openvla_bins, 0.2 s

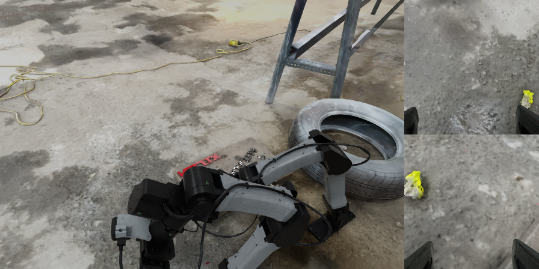R -21 260 949, -69 46 57, 24 -59 77, 65. L -139 274 625, -55 71 44, -20 -62 76, 79. Camera 916, 0 -78 -63

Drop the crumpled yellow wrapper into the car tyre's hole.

88 155 121 130 120 130 171 128 128 128 128 128 128 209
